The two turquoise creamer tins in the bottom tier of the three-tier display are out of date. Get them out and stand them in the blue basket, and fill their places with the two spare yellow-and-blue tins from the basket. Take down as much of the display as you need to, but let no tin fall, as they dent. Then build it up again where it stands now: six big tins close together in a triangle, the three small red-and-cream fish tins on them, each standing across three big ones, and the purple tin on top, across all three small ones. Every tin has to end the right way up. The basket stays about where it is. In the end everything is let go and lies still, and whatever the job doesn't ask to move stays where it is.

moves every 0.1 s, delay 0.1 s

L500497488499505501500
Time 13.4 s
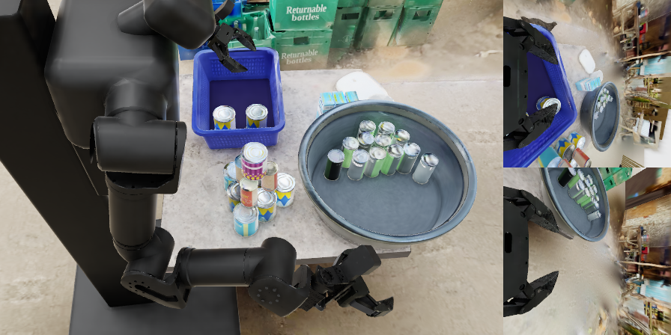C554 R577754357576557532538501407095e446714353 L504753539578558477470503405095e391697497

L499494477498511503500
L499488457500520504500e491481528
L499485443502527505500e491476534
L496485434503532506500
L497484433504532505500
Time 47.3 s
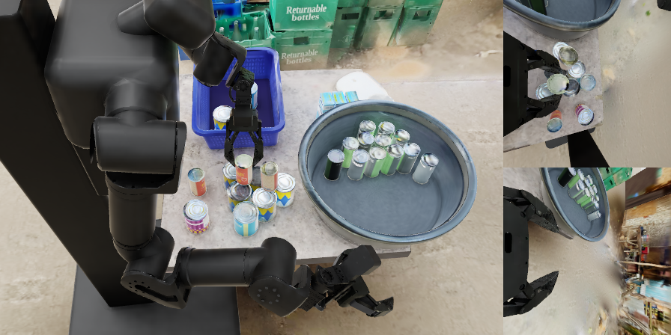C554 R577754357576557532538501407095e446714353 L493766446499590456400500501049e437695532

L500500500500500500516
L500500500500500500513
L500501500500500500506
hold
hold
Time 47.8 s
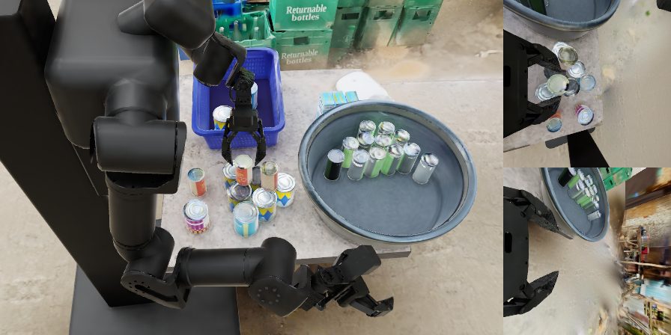C554 R577754357576557532538501407095e446714353 L493766445499590456400500501064e438695532

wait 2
L500488499501501500500
L500475497
L502472479503506499530
L502476465505510499530
L502495453505513499524
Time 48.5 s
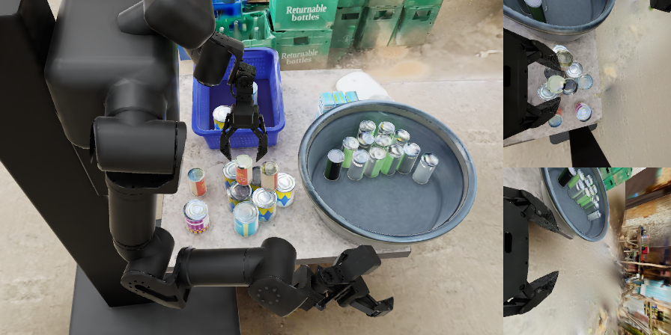C554 R577754357576557532538501407095e446714353 L492757439496592461400499508084e446698526

L503516455506513498510
L501541461507512499500
L501556465506511499500
L500552475505508499500
L498542482504506500500
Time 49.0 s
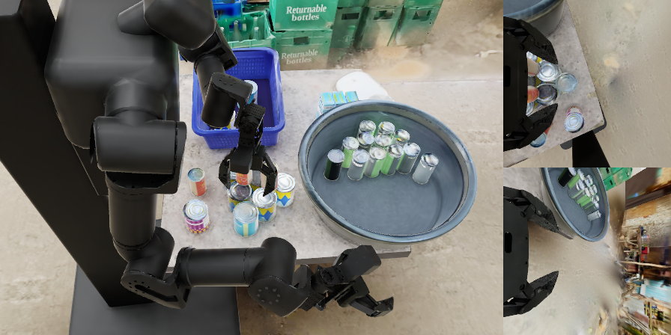C554 R577754357576557532538501407095e446714353 L494776419492595471404501528095e461707509

L498526489502503500500
L498514495501501500500
L498506498
L498502499
hold
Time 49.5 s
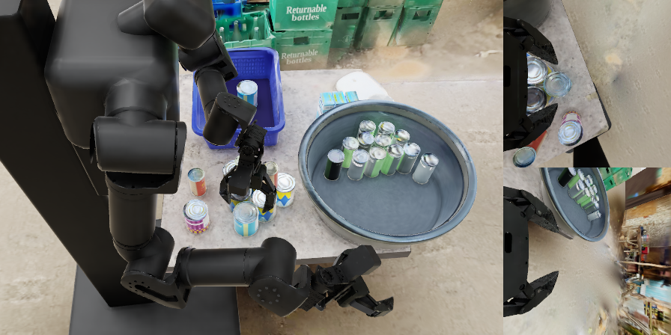C554 R577754357576557532538501407095e446714353 L494783416492596473405500531095e461709503

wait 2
L499508500
L499515500
L498517501
L499516501
L500511501
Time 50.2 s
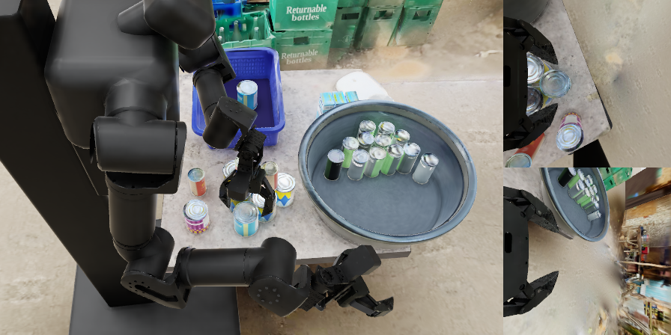C554 R577754357576557532538501407095e446714353 L493789416492596473405501531095e460710503

L500506501
L501503500500500500466
L500502500500500500466
L501501500500500500470
L501500500500500500484
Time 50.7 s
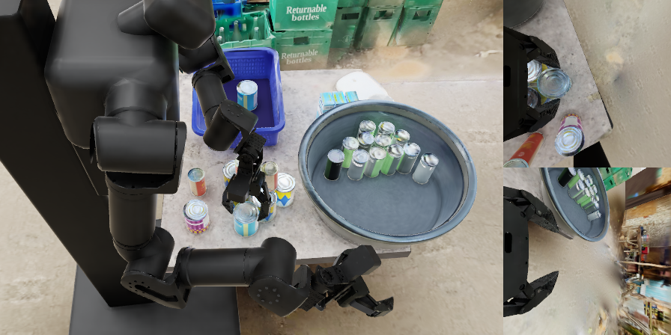C554 R577754357576557532538501407095e446714353 L493791416492596474405500531072e459710502

L500500500500500501489
L500500500500500501489
L500500500500500500489
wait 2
L500489501
L500478501
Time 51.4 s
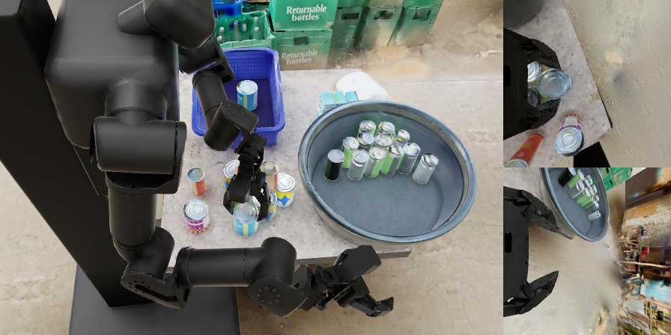C554 R577754357576557532538501407095e446714353 L493790417491596474405499531072e460710502

L502465499
L504459499
L504457498
L503457499
L502449500
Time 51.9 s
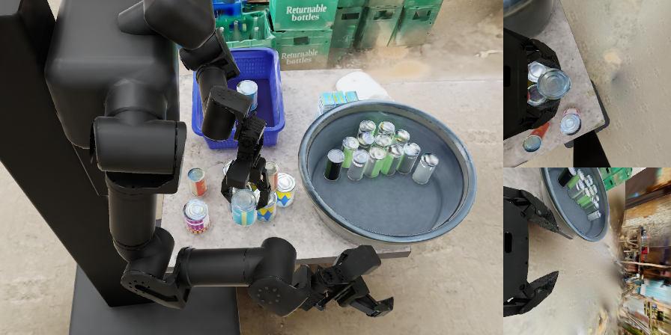C554 R577754357576557532538501407095e446714353 L492771417490596474405499531072e466707504

L501441500
L496438510
L490439521499502498490e544465518
L486453541500503499490e528460539
L488463555500504498490
